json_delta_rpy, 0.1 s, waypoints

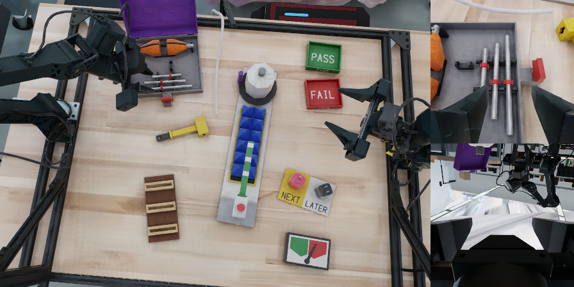R 56 -224 193, 32 95 3, -94 32 -8, 80. L 143 233 64, 11 -65 -75, -99 -17 0, 44. Camera -258 27 964, 26 2 -97, 8 -100 0

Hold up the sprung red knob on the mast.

{"right": {"position": {"x": -0.3, "y": 0.1, "z": -0.2}, "rotation": {"roll": 0.0, "pitch": 0.0, "yaw": 0.1}}, "left": {"position": {"x": -0.3, "y": -1.4, "z": 0.6}, "rotation": {"roll": 0.0, "pitch": 0.0, "yaw": -0.3}, "grip": 0.56}}
